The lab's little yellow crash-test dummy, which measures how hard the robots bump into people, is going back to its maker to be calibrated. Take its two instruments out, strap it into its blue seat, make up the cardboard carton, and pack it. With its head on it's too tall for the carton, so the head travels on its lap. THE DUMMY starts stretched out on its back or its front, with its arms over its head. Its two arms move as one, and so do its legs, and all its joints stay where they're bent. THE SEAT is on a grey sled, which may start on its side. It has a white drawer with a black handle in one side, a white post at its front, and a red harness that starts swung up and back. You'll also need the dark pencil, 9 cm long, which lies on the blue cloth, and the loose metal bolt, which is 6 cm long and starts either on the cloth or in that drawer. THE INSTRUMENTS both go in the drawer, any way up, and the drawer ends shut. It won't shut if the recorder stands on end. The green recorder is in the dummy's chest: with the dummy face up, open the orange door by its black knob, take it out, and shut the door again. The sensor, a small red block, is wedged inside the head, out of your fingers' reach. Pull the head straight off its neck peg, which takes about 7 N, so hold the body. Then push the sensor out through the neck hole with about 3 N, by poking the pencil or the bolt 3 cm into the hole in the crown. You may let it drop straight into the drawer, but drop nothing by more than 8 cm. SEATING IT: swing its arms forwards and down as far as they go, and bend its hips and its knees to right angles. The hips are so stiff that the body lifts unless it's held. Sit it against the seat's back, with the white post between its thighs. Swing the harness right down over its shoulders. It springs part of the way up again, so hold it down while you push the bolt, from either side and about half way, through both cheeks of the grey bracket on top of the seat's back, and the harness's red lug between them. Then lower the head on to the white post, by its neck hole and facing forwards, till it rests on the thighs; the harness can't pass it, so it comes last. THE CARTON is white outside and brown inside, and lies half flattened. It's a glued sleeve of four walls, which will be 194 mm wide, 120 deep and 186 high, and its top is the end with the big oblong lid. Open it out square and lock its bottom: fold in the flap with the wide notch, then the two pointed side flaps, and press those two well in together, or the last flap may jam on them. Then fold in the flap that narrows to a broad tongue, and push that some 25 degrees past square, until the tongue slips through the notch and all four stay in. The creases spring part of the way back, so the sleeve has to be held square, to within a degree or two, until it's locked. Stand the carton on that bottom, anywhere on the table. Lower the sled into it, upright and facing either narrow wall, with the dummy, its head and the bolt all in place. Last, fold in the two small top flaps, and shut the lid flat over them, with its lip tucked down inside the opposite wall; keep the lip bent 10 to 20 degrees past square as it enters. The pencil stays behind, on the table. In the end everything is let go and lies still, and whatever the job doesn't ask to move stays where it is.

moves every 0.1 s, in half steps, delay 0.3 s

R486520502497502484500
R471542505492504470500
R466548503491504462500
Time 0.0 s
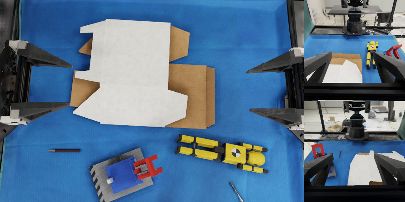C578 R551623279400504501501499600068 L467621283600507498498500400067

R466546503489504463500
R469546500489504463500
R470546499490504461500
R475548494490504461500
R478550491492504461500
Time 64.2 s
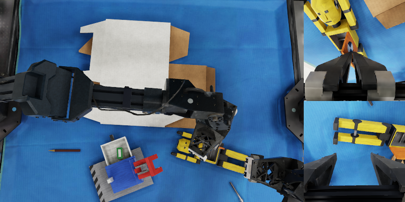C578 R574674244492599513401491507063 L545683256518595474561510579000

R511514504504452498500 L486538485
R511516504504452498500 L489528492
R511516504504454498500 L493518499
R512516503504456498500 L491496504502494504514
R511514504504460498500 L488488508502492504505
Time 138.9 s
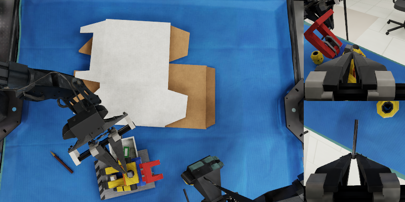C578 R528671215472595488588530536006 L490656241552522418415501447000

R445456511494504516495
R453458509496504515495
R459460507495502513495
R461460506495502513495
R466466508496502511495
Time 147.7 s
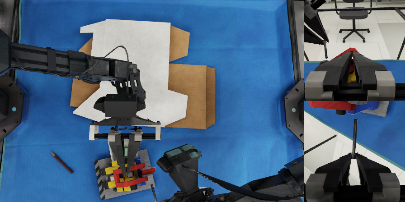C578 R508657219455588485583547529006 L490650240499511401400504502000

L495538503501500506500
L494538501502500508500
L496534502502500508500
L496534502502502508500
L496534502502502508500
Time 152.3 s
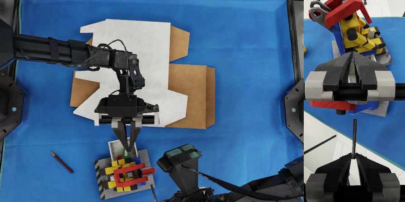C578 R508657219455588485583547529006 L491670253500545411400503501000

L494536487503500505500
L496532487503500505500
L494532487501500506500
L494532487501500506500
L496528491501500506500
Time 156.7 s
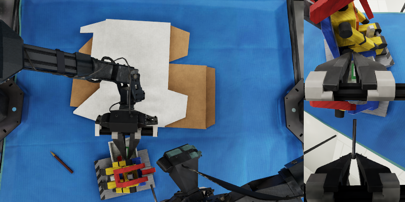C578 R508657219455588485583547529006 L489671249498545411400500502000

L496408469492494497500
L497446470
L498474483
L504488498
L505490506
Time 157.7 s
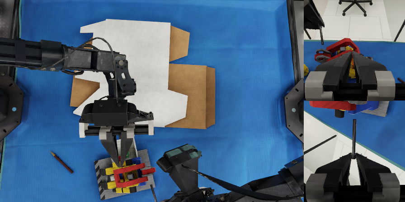C578 R508657219455588485583547529006 L488649244502538408400501498000

hold
hold
hold
hold
R494528487514504498495
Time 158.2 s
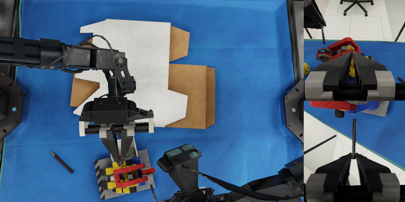C578 R508657219455588485583547529006 L488648245503538408400501497000

R485550474530506497495
R490552469527504496495
R490564465530502494495
R482572471533506495495
R483566479529504495495
R484564485527502496495
R482560491522502496495
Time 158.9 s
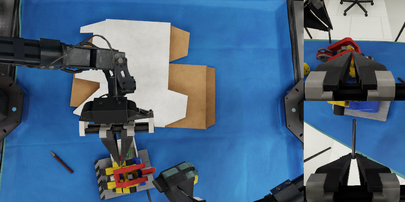C578 R505664215456590502585541532006 L488648245503538408400501498000

R481560498522502494495
R485552496518502496495
R491536495513502498495
R496528497508500498495
R495524503506500499495
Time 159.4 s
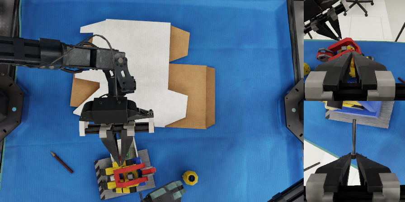C578 R500677214459589520587532536006 L488648245503538408400501498000

R496526506506500499495
R495524507506500499495
R494524510506500499495
R494524510505500497495
R492520511
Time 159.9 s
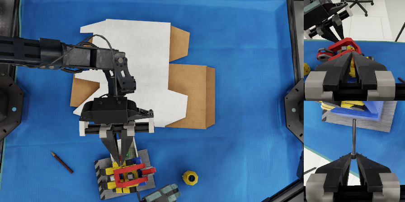C578 R499681214459588523588530538006 L488648245503538408400501498000

R494518510
R495514509
R496510506
R497510504
R499508503
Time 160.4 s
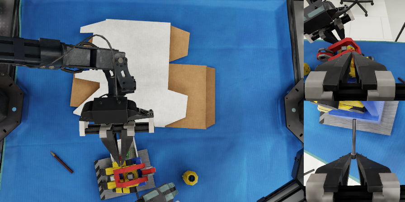C578 R498683215460588524588530538006 L488648245503538408400501498000

R500510504
R499508503
R500504504
hold
hold
hold
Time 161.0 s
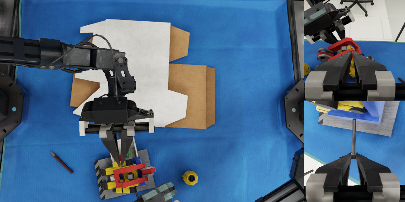C578 R498684215460588525588529538006 L488648245503538408400501498000

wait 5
R501502502
R501504506
R498502510
R500504513
R498502514
R498498514
R498496510
R498492505
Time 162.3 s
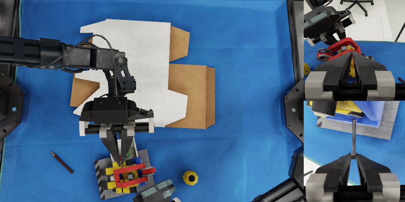C578 R497685217461588525588528538006 L488648245503538408400501498000

R499492507
R498490505
R498492505
R498490505
R498492505
R499490503
R497490504
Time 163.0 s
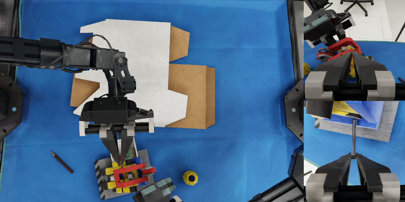C578 R498686218461588525588528539006 L488648245503538408400501498000

R498490501
R497494499
R501496497
R499496498
R501498497
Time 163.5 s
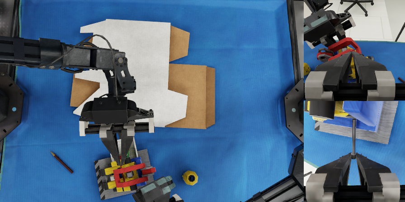C578 R497686219461588525588528538006 L488648245503538408400501498000

hold
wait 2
R507492477 L505500487
R514484455 L508500471
R522456458490500503495 L508504465500500500500
R530440466479498503495 L506510466
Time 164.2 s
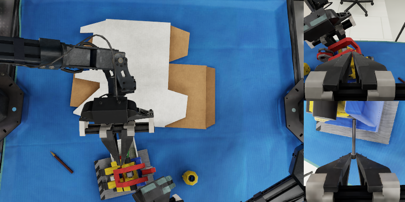C578 R497685219461588526588528538006 L488648245503538408400501497000

R527436482478500504495 L505510473
R525432497473500504495 L503514483
R527434505473500504495 L501520488
R523436507473500504495 L499520489
R521444516473500504495 L496522491
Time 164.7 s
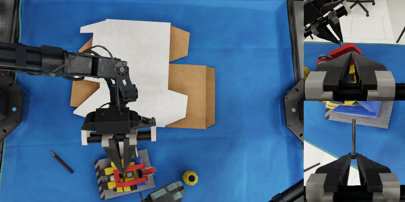C578 R502673213458590515587535534006 L490649241504539408400502497000

R518456518476498505495 L494524492
R513464518478498506495 L494526492
R510472515482500504495 L495526494
R505490515489500501495 L495524494
R500500518 L492524493
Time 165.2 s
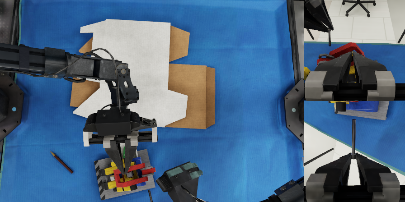C578 R506659217454589497585545527006 L490651240504538408400502496000

R498506519 L491526491
R497508517497500499495 L490530494
R498510510 L489530496503502505500
R497512504 L488534494504502505500
R499512498 L488538494504502505500
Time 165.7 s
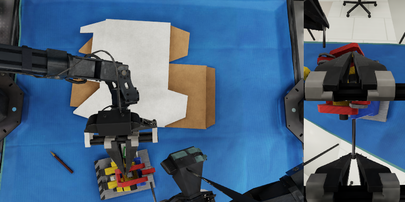C578 R507655221452588493584548524006 L491652240505537407400503496000

R500510496 L487542495504502505500
R500512496 L488542497505502506500
R500514496 L487540495506502508500
R499510498 L487540495506502508500
R499512498 L487540495506504508500
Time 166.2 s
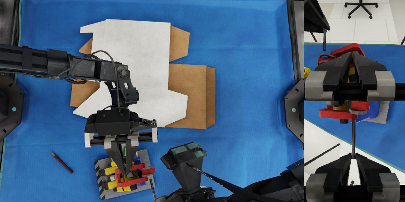C578 R507655222452587492584549524006 L491652240506535407400505495000

R500514500 L487540495506504508500
R498512501 L487540495506504508500
R500510500 L487540495506504508500
R500508500 L487540495506504508500
R500508500 L487540495506504508500
R499504503 L487540495506504508500
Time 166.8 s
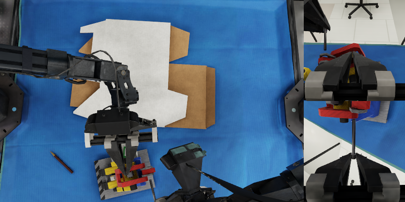C578 R507656221452587492584548524006 L491652240507535407400505495000

L488540497508504507500
L487540495508504507500
L487540495506504508500
L488516499506504508500
L490490503508504507500
L490488525508506507500
L491482542508508503500
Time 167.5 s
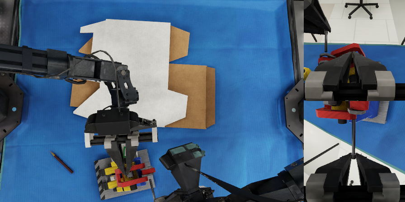C578 R507656222453588492584548524006 L491652240507535407400504495000

L499506558508506498500
L503530565510506497500
L502534546506506499500
L503554521504506500500
L505570506506504499500
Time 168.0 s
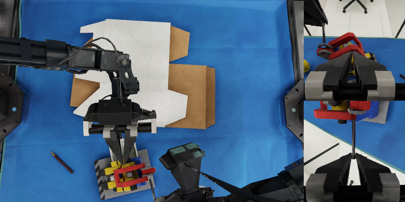C578 R507656222453588492584548524006 L489653249501542409400501499000

L504580498506504499500
L503578496505504502500
L499572494505506502500
L497564493505506502500
L496552491505504502500
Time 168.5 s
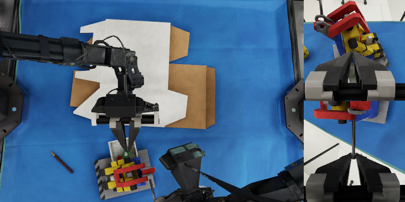C578 R507656222453588492584548524006 L491664253500545411400502501000

L497542490
L497528490
L495520485
L496516482
L496516478
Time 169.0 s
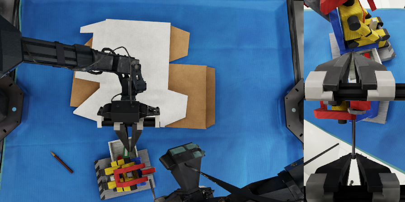C578 R507656222453588492584548524006 L491676253499548412400501502000

L493518477
L493518477
L491516478
L490514480
L490510485
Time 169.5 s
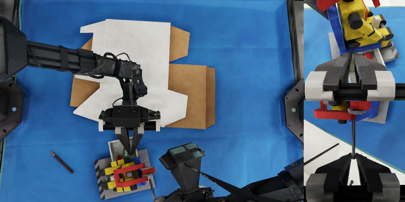C578 R507656222453588492584548524006 L492678250499548412400502502000

L490510489
L489508492
L489508492
L489508492
L492504493
L496502495
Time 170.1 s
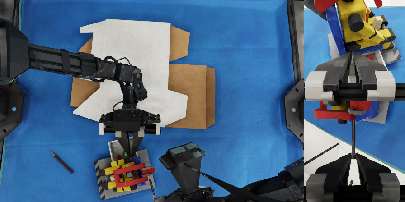C578 R507656222453588492584548524006 L492679249499548412400502502000

hold
hold
hold
hold
L503500496
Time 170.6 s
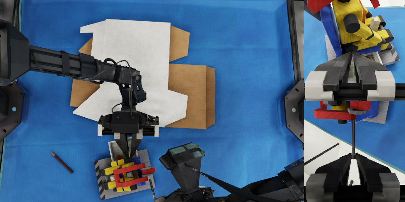C578 R507656222453588492584548524006 L491680248497548412400501503000

L503502492
L506500488
L505498487
L505498491
L505498496
L503498496
L504498498
L503498496
